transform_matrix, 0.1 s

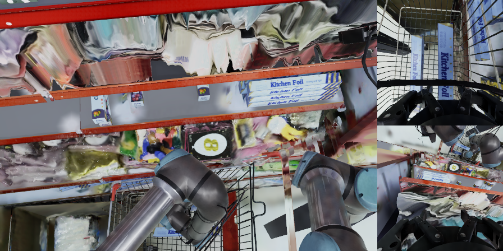R 321 -391 543, 53 -2 -85, 14 99 7, 87. L 296 53 -526, 0 -1 -100, 93 -37 0, 70. Camera 58 162 1226, 32 -16 -94, -45 -89 0
right matrix: -0.835 0.136 0.532 0.321 0.151 0.988 -0.015 -0.391 -0.528 0.068 -0.846 0.543; gripper: 0.087
left matrix: 0.374 0.928 -0.001 0.296 0.928 -0.374 -0.006 0.053 -0.006 0.001 -1.000 -0.526; gripper: 0.070

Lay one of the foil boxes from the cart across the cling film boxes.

right matrix: -0.835 0.136 0.534 0.321 0.151 0.988 -0.015 -0.391 -0.529 0.069 -0.846 0.543
left matrix: 0.371 0.929 -0.002 0.298 0.929 -0.371 -0.004 0.054 -0.004 0.000 -1.000 -0.536
